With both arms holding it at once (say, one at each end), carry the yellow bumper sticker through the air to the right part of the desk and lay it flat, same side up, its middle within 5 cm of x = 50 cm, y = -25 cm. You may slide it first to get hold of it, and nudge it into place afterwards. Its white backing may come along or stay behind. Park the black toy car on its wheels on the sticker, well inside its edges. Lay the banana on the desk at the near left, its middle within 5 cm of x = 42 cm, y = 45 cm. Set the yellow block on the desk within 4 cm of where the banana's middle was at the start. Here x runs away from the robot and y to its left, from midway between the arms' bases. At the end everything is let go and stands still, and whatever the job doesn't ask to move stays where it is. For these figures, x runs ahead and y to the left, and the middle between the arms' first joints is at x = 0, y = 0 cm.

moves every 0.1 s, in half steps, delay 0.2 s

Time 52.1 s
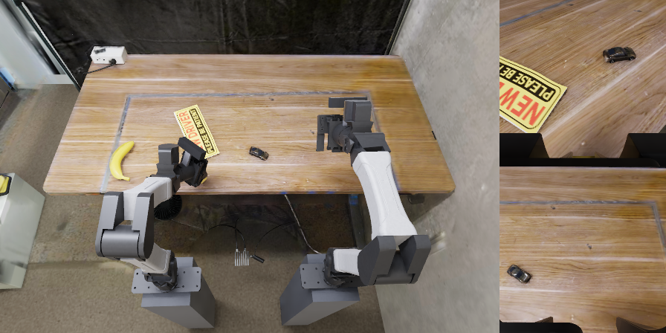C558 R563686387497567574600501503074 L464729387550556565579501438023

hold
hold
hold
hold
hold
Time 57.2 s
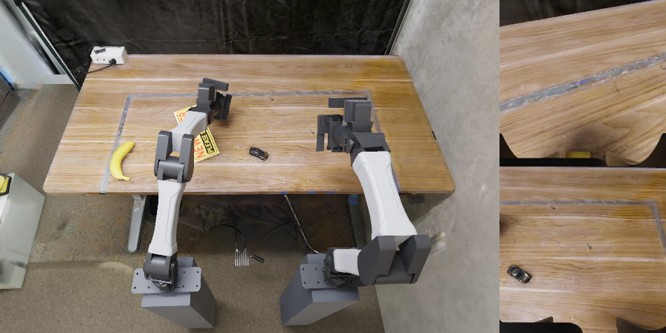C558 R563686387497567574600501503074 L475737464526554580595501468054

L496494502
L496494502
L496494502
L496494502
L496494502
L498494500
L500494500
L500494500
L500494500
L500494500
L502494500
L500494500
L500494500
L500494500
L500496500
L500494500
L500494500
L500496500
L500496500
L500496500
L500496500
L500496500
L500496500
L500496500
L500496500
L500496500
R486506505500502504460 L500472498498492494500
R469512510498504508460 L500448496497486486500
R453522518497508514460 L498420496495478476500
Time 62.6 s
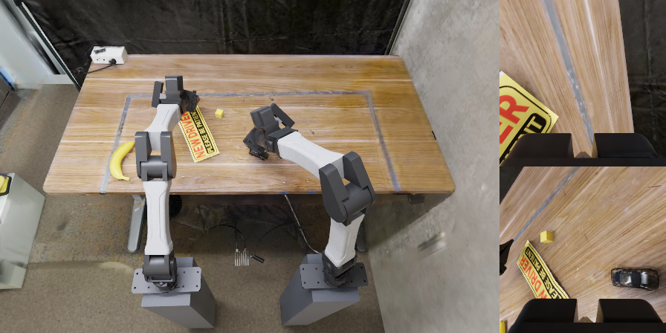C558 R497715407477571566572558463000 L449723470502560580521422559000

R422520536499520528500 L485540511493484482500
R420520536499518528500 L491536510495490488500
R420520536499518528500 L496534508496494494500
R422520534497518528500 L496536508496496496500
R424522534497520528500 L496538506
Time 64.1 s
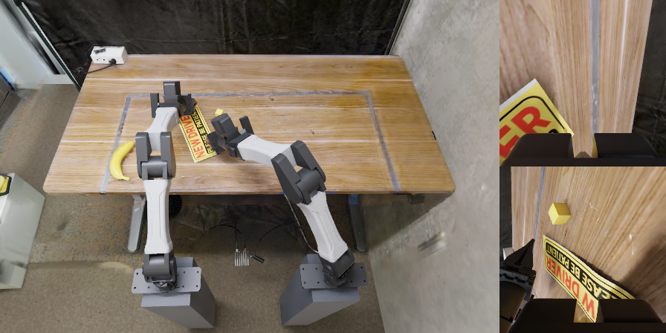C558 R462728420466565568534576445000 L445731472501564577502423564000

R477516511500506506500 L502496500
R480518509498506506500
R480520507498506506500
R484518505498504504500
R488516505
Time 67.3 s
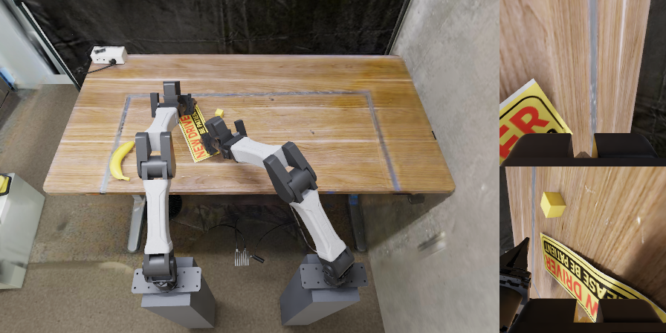C558 R456732423465564569528577443000 L445730472501563577502423563000

R504534492 L500568498
R509530484 L499582486
R513536477 L501586478494500500500
R515538473 L499576476
R518536471 L501552482
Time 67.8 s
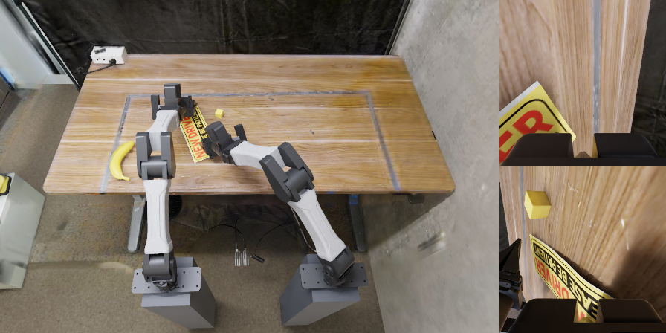C558 R456738423465563569527578443000 L445734471501563578502422563000

R522536471494500494500 L499538488
R522536471492500492500 L501538488
R528536465489500487500 L499540480492500500500
R534536458489502487500 L497540472490500499500
R547538446487504487500 L494540456490502499500
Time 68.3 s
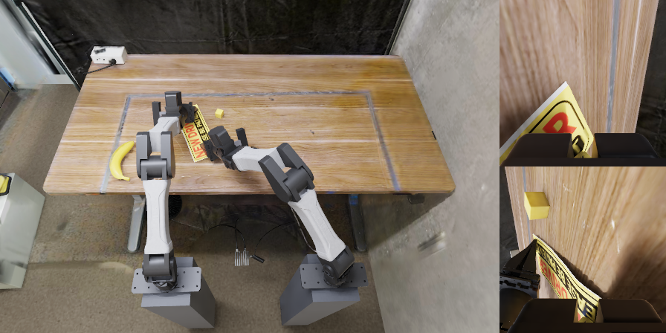C558 R456739423462557572523582447000 L446738470501560580502420560000

R555538439485504487500 L493540442488502499500
R566538433485504487500 L490540427488502497500
R572540430485506487500 L488542421488502497500
R576538430485508487500 L488542417488504497500
R578538432487508487500 L492542415488504497500
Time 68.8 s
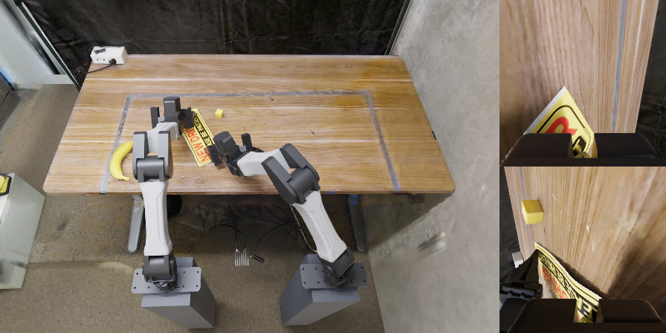C558 R461739417462557573520582446000 L445738462501560580501420560000

R579538434487508487500 L496542414488504497500
R581540436487508487500 L499542412488506497500
R581540438487508487500 L503542412488506497500
R581538440485508487500 L505542412488506497500
R583540442485508487500 L509542410488506497500
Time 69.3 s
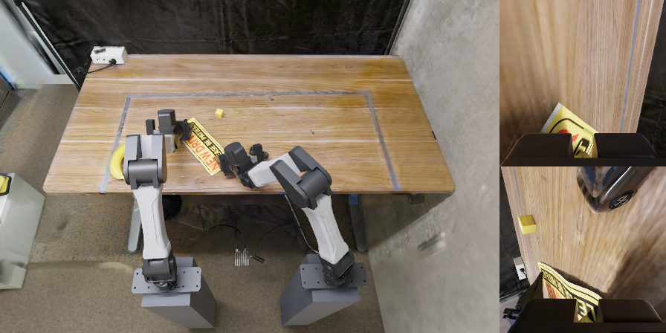C558 R471739408465557574516582445000 L444738447503560580501420560000

R585540444485510487500 L513542411486506497500
R587540448485510489500 L517542411486506497500
R587538450485510489500 L519542409486506497500
R589540452485510487500 L523542409486506495500
R589540450485510487500 L527542409486506495500
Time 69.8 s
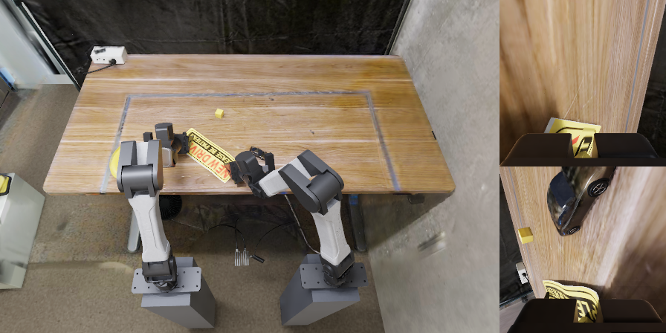C558 R481739400466557575512581443000 L445738432504559580501420560000

R587540450485510487500 L529542411486506495500
R587540452485510487500 L533542412484506495500
R587540452485510487500 L539542412484506497500
R586540454485510489500 L543542410484506497500
R584540454485508489500 L545542410484506497500
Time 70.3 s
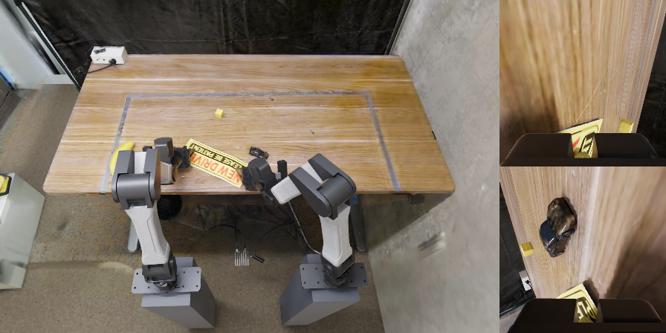C558 R492739396470557576508581442000 L448738417507559581500419559000

R582540454485508489500 L545542412484504495500
R581540452485508489500 L546544414484504495500
R579540450485506489500 L546542416482502495500
R579540450483506489500 L548542416482502497500
R579540450483506489500 L550544416482502497500
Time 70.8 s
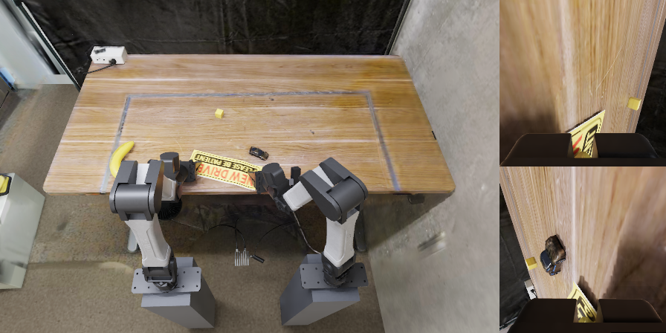C558 R503739392473557578503581442000 L456738403510558581500419558000

R577542448483506489500 L550542416482502497500
R575540448483504489500 L550542420482502497500
R556540453483502489500 L533542440480502499500
R552540455483502489500 L531542446480500499500
R548542454483500489500 L527542449480500499500
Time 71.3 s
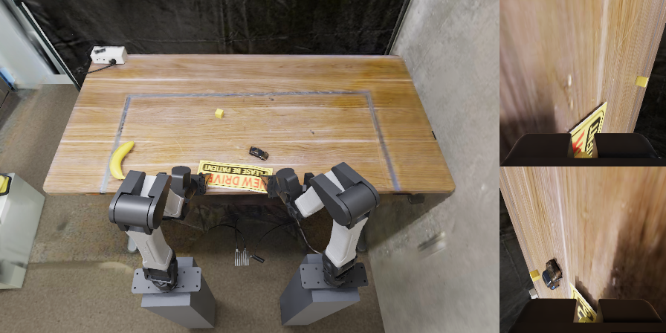C558 R514739389477557579498581441000 L466738391513558581500419558000

R552540453483502489500 L531542444480500499500
R544540454483500489500 L522542453482502501500
R540542456483500487500 L516542459482500501500
R536540456483498489500 L514542461482500501500
R538542456483500487500 L516542459482502501500
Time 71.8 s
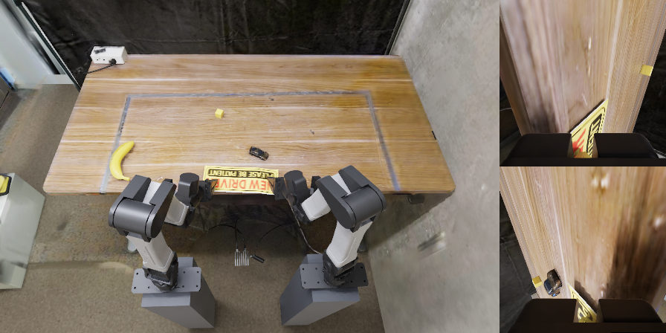C558 R520739387479557579496580441000 L471738386514558580498419559000

R538542456483500487500 L516542461482502503500
R532540458483500487500 L510542464482502503500
R532540458483498487500 L512542465480502503500
R534542458483498489500 L512542463480504503500
R534542458483500489500 L512542463480504503500
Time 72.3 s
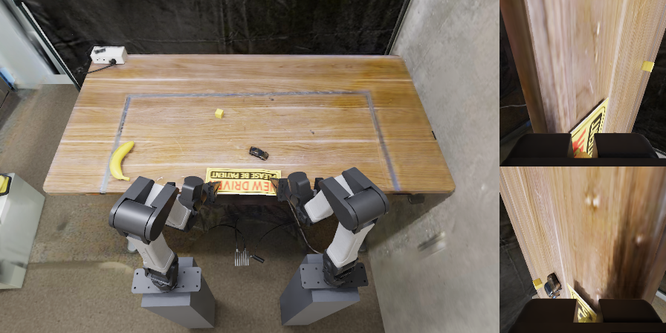C558 R522739386479557579495580441000 L474738383515557581497419558000

R530540457483500489500 L508544466482502503500
R526540459483498487500 L504542470482502505500
R524542461483498487500 L501542472482502505500
R522540463483498487500 L501542474482502505500
R522540463483498489500 L501542474482502505500
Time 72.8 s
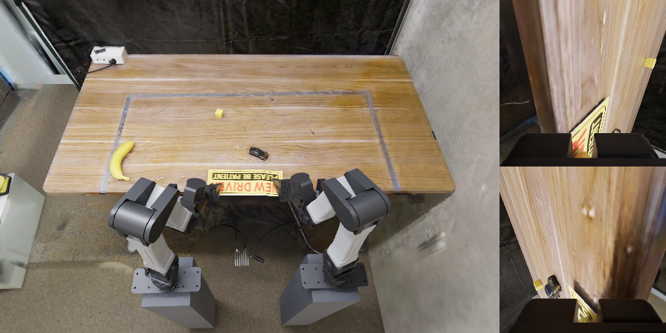C558 R524739386479557579495580441000 L476738382515558580497419559000

R522540463483500489500 L501542474482504505500
R520540465483500489500 L499542476482504505500
R516540469483500489500 L497540478482502505500
R513540473483500489500 L495540478482502505500
R513538475484500491500 L495540478484502505500
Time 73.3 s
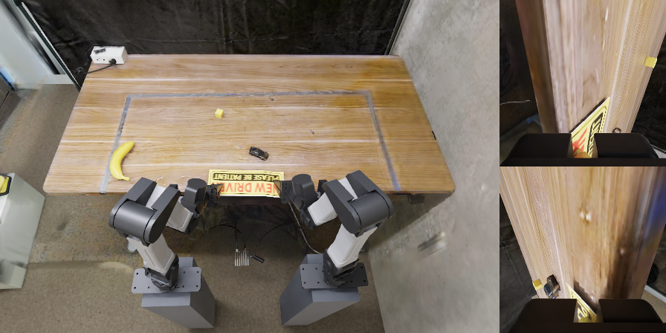C558 R525739384479557579495580441000 L476738381516558580496419559000

R513538477484500491500 L495540478484502505500
R513538477484500491500 L495540478484502507500
R513538477484500491500 L495540478484502507500
R511536477484500491500 L495540478484502507500
R511526485484500491500 L497528486484502507500
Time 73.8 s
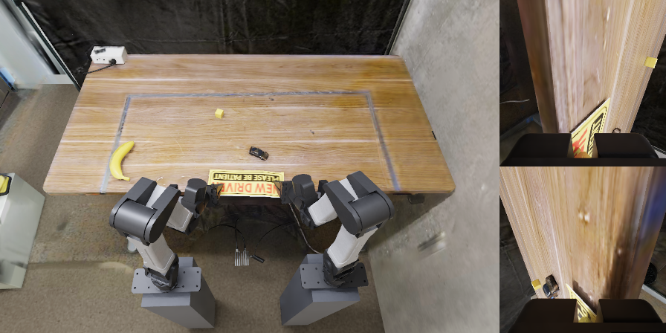C558 R525739384479558579496580440000 L476738381516558580496419559000

R508516492484500491500 L498518492484502507500
R506502504484500491500 L500504504484502507500
R501488516488500493500 L501490514486502507500
R499474526492502496500 L505476524490502505500
R494460536 L506462532494502504500
R492444540 L506446534
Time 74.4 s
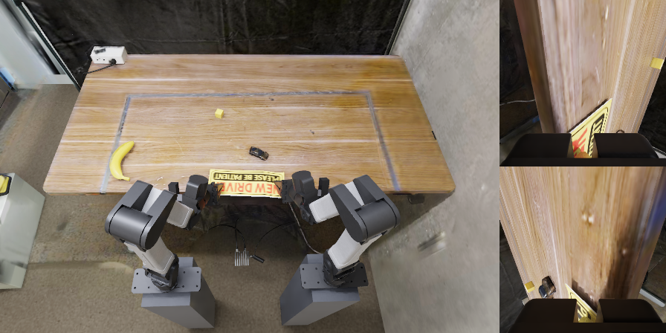C558 R526739384481564575500576435000 L477738382515563576498423564000

R488430541506502504500 L506432538506502498500
R486422539512502507500 L506428534510502497500
R482416539516502509500 L504432532512500497500
R482426537517500511500 L503444528512500497500
R482436537519502511500 L503452528512500497500
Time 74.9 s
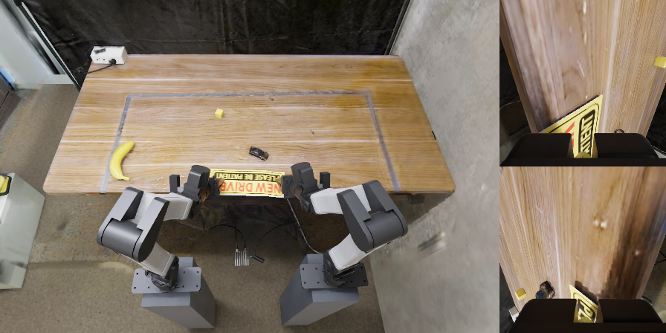C558 R527736385485571569503570429000 L478734384514569571501428569000

R480440539521502511500 L504454532514500495500
R478436543523500513500 L506452534516500495500
R478434545523500513500 L506446538520500493500
R476434545523500513500 L506444540520500493500
R478438541523500513500 L506448536520500493500
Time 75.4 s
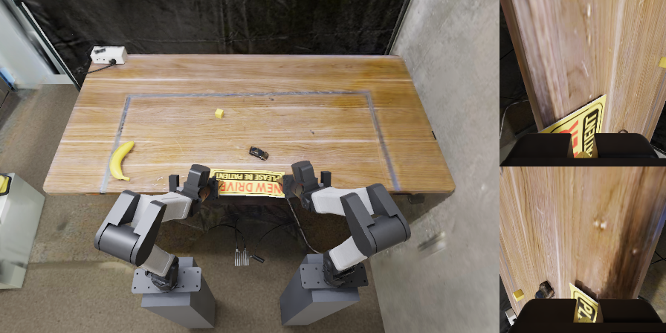C558 R527736384486573567504568427000 L477734382513571569502430572000

R482448533519500513500 L507460528516500495500
R487464521516500509500 L505476516510500497500
R491478514510500507500 L502492506
R494488508504502504500
R498494504
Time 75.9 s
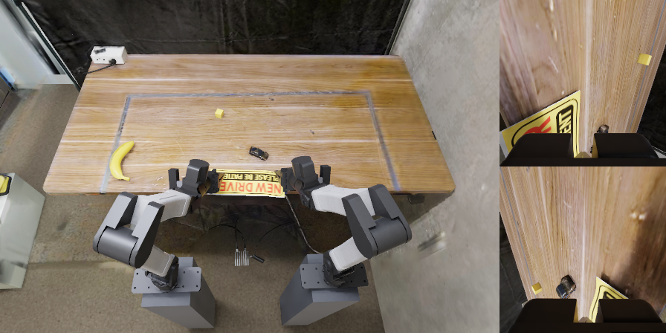C558 R526729389483566574501575434000 L478728387515565575499425566000

hold
hold
R500504498 L498504498
R500504496
R500504498
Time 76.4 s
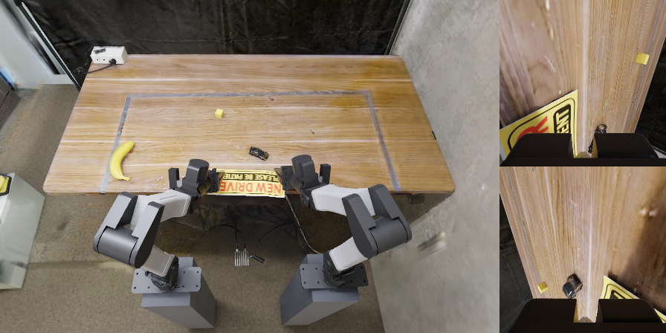C558 R525728390483564575499576435000 L478727387515564575499424565000

R500504498
R500504496
R500504496
R500504498
R500504498
R500504498
R500504498
R500504498
R501512490500496492500 L494508504502508506500
R499518484503494484500 L490512509501516510500
R501518486503494484500 L491512510502516508500
R505520486503496484500 L497512510503520510500
R511520489503498486500 L503506512506524508500
R511522489503498486500 L501502518507524510500
R509520488503498486500 L501500520507524510500
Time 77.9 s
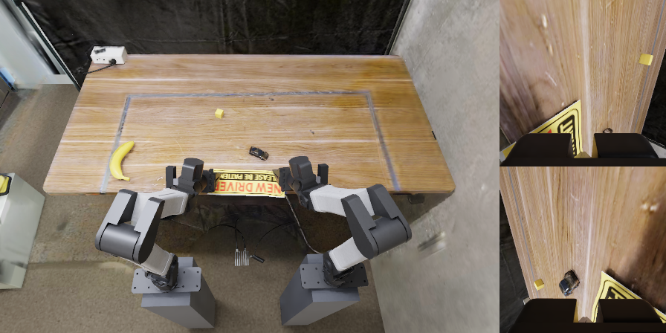C558 R524729389483564575504576436000 L475730388517565574506425565000

R508516492505498488500 L503500520507524510500
R508514494502500492500 L503502518507524510500
R508512494502500494500 L503502514506518506500
R508512496502500494500 L506500508506514504500
R508512494 L508496506504510502500
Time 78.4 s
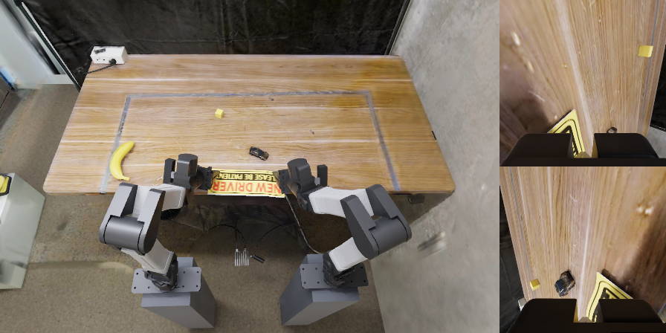C558 R524730388485564575508577436000 L474731391522565573518424562000

R508512494 L508496508504506500500
R506512494 L506496508
R504506498 L506496508
L504498508
L502498506
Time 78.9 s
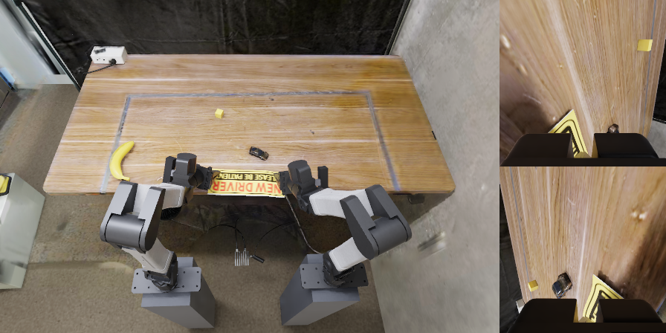C558 R525731387487564576509577437000 L474731391524564573522424561000

R500504500
R500504498
R500506498
R500504498
hold
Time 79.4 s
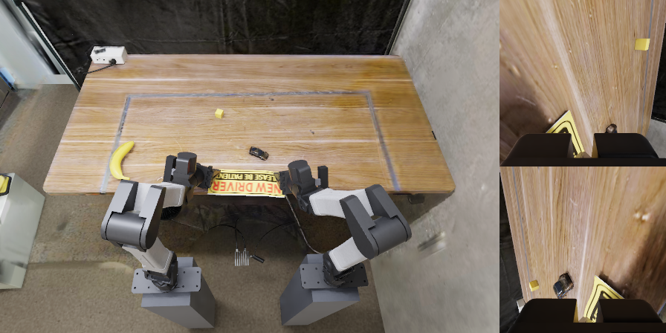C558 R525731387487563576510578438000 L475731392525564573522423560000

hold
hold
R500512502 L502512502
R500524504 L502524504
R500532506 L502534504
R498532508 L502534504
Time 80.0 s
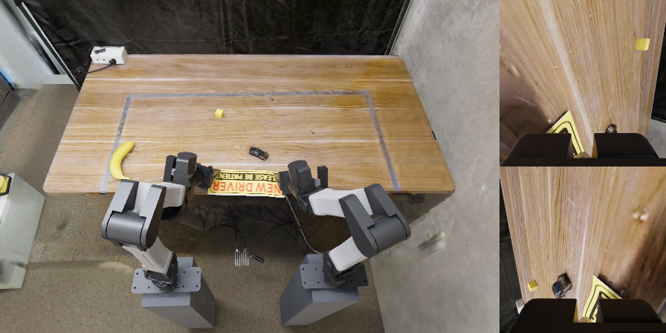C558 R525732387487564576510577437000 L475732392525564573522423560000

R498522508 L500532498
R498516506506500504500 L499532490
R500514498506500504500 L495532480
R503522486 L492534470
R505530476 L492534468
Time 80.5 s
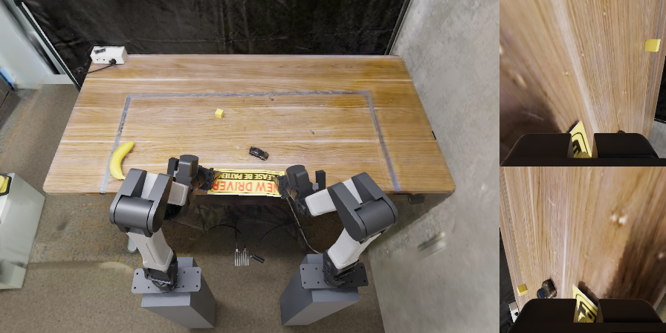C558 R525739387487564576510577437000 L475738393525563573522423560000

R506538470 L488542461
R506538470492500498500 L490542463492500504500
R507538472488500495500 L490540463488500503500
R510538470484500497500 L490540457482492501500
R512538469482500501500 L493542450480484497500
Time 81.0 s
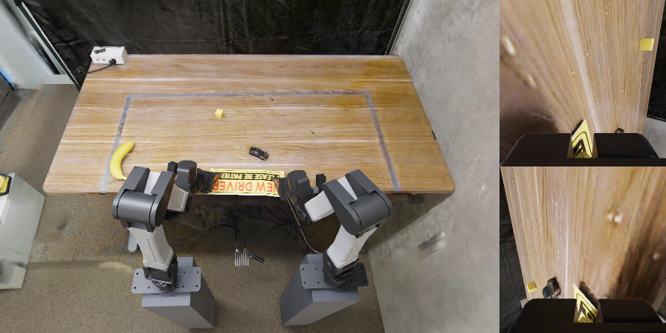C558 R525739387486558581507582443000 L475738392526558577521418554000

R512538467480500505500 L495542444478478493500
R514538467480500505500 L495542442478476493500
R512538465478500505500 L495542442476476493500
R514540465478500507500 L495542444476476493500
R514540465478500507500 L495542444476476493500
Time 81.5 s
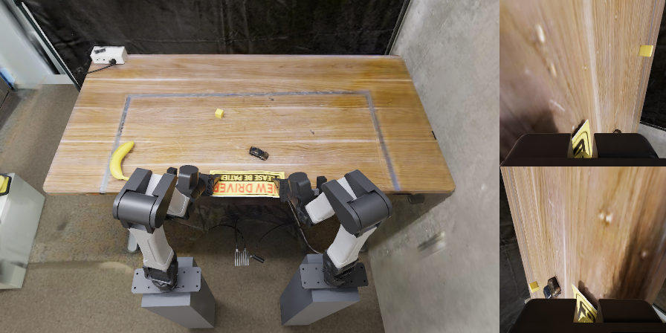C558 R525739386485557581504582443000 L475738390523557579512418555000

R514540463478500507500 L497542442474476493500
R512540465478500503500 L495542448476482497500
R510540466480498499500 L492544454478490499500
R510540468480498497500 L488544459478494503500
R510540470480498497500 L490544459480496503500
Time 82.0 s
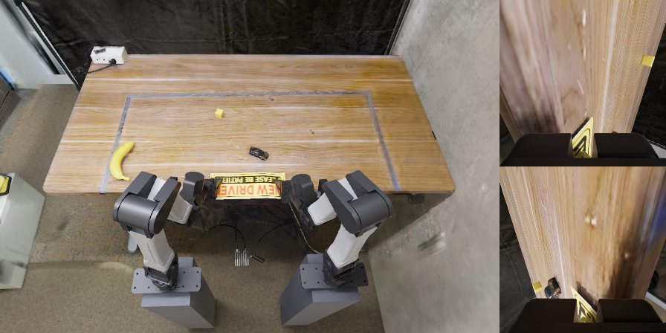C558 R526739385482557580498581442000 L476738387517557580500419558000

R510540470480498497500 L490544459480498505500
R510540470480498495500 L490542459480498505500
R509538472480498495500 L490542459480500507500
R509538472480498493500 L490542463482500507500
R509538474482498493500 L492542470482500507500
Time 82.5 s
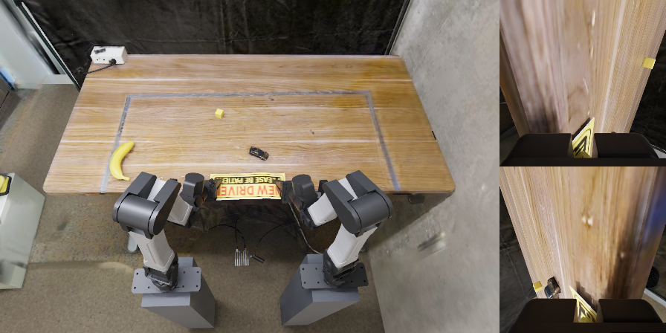C558 R526739384481557580496581442000 L476738386517557580497419559000

R509538474482498493500 L491540474482500507500
R509538474482498493500 L491540474482500507500
R509538474482498493500 L491540474484500507500
R509538474482498491500 L491540474484500507500
R509538474482498491500 L491540474484500507500
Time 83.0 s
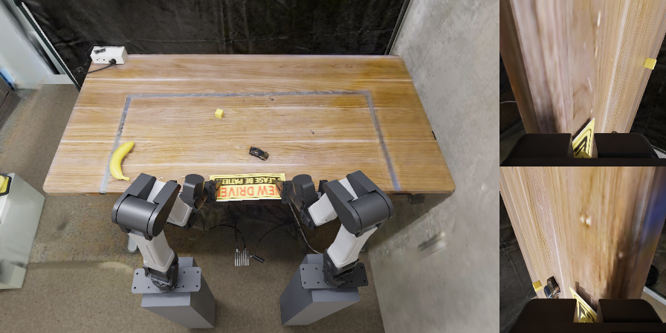C558 R526739384481557580496581441000 L475738385517558580496419559000

R509538474482500491500 L491540476484502507500
R509538476484500491500 L491540476482502509500
R507524484484498491500 L495526486484502509500
R506512494484498491500 L496512494484502507500
R504496506484498491500 L500494508484500507500
R499482518486498491500 L501482518486500507500
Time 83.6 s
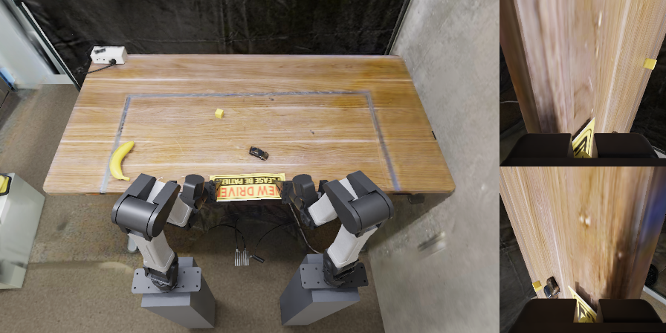C558 R526739384480558579496580440000 L475738385517558579496420560000

R497466528492498494500 L502466530492500506500
R494452538 L506450540
R494430532 L506428532
R493408526510500501500 L505406524510500499500
R492410500514500503500 L504410498516498497500
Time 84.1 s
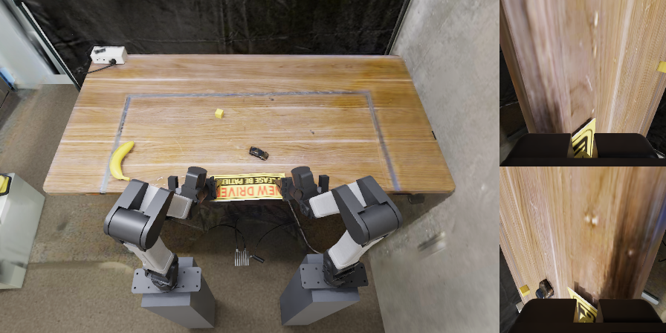C558 R526738385482568571500572431000 L476738385514569571499428570000

R491424478516500505500 L507424478518498495500
R494448460514500505500 L506448462516498495500
R494468452512502503500 L500468456512496495500
R500470470512506503500 L499468476514494495500
R499462488516508505540 L503458490516494493540
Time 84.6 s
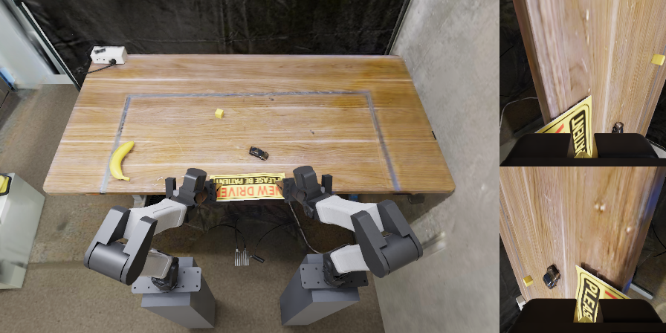C558 R526731377480569570503572430000 L476731376515570570502429570000

R498454500518508507540 L504452502518494491540
R496454502520508509540 L506450504520494491540
R494456506518508509540 L506454508518494491540
R494456508518508509525 L507456510518494491525
R493454518518508509515 L507454518518494491514
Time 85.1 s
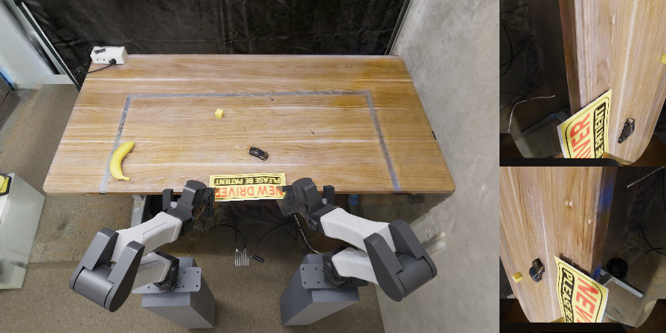C558 R526733368481571568505570429052 L475733367513571569503430571052

R493454520520506509500 L507452520519494489500
R491454518520506509500 L509452520519494489500
R491454514520506509500 L509452516521494489500
R489452513519506511500 L511452517521496489500
R491452522519506511500 L509452522519496489500
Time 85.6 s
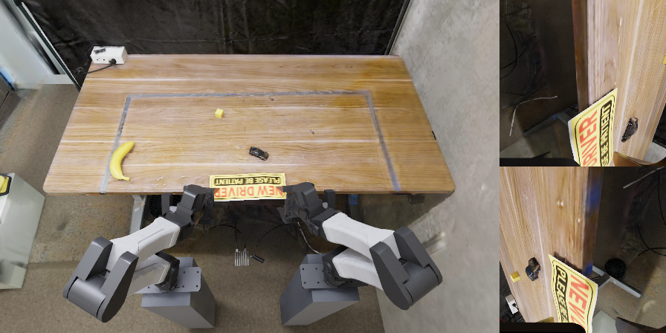C558 R527733365482571568505570429072 L475733364512571569503430571071

R491454526517506511500 L509452528519494489500
R491454528518506509500 L510452533519496489500
R490454530518506509500 L510450533521496489500
R488452531519506511500 L512448533521496487500
R488450531519506511500 L512448535521496487500
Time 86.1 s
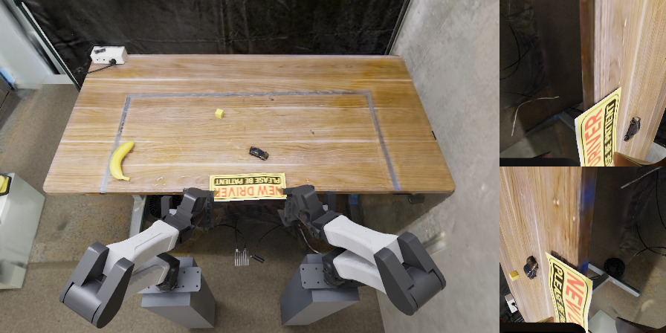C558 R527733363482571568505570428072 L474733362512572569503430572071

R486450531519506511500 L512452533519496489500
R487456527517504511500 L510458531516498491500
R489464521514502509500 L511462527514498493500
R491474516510500505500 L509466522512498493500
R493484510 L507474516510500495500
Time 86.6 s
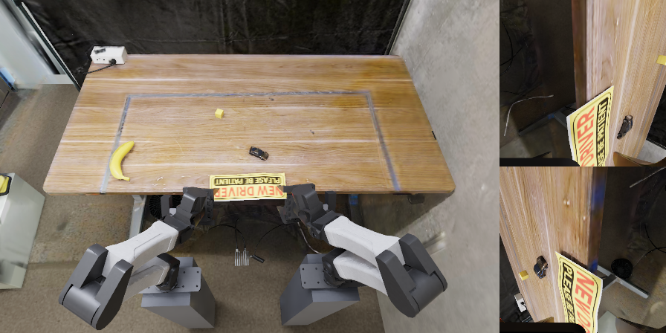C558 R527730365482567572502573432072 L475731364513568572500428569071

R498494504 L504486508
hold
R500506496 L500504498
R502506496 L498506496
R500506496 L500506496
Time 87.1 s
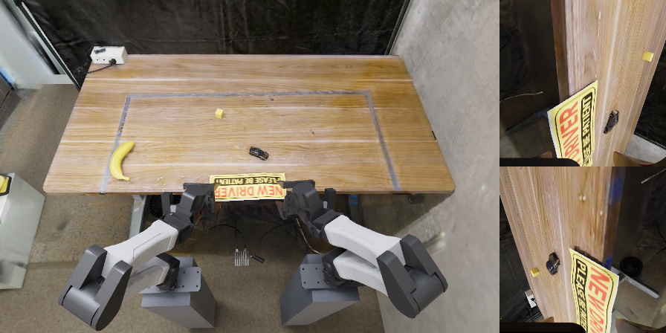C558 R525727367481563575500576436072 L476727367515564576497424565071

R500506496 L500504496
R502506496 L500504496
R502506496 L498504498
R500506496 L498504498
R500506496 L498504498
R500504498 L500504496
R500504498 L500504498
L500504496
L500504498
L500504498
R500516496 L500518496
R500530494 L500534494
R500542494 L500546494
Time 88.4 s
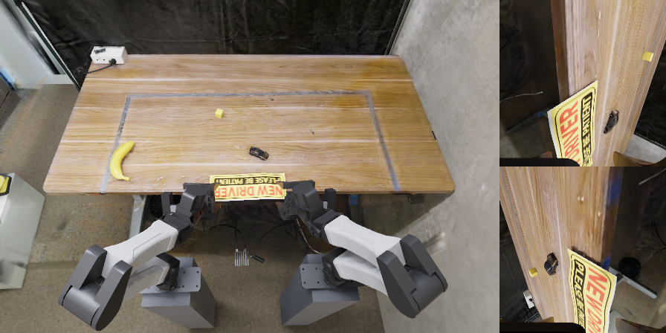C558 R526727367481564574501576435072 L476727367515564576497424565071

R502548494 L498554494
R502544496 L500546498
R500534504506500506500 L504534504506498496500
R497522514510502509500 L505522516510498495500
R495516522512502509500 L507516522510498495500
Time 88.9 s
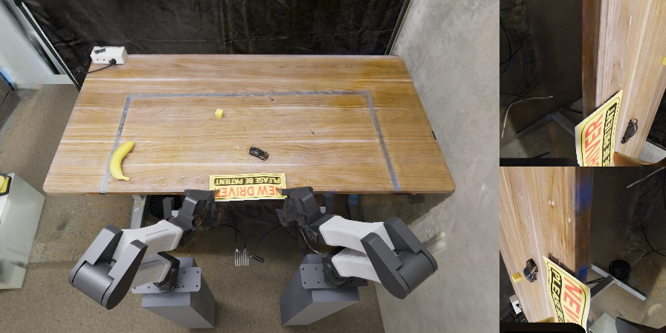C558 R526738365483568571503573431072 L475737365513568572500427569071

R494504530512500509500 L504508532512498495500
R494496538512500509500 L504500536512500495500
R496488540512500509500 L502492538512500495500
R490486540512498509500 L506488540512502495500
R490480532512498509500 L510482535510502495500
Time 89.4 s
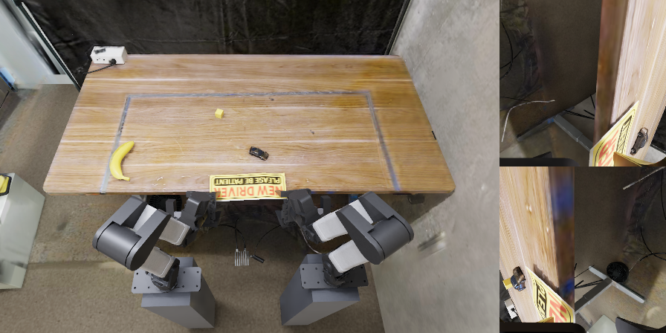C558 R527744367483569571503572431072 L475744367511568572499428569071

R491480522510498509500 L511482525510504495500
R493482514508500506460 L509484514508504496460
R497486510506500504460 L506490508506502496460
R498488508506500504460 L506494504504502498460
R500492504504500504478 L504496504502502498479
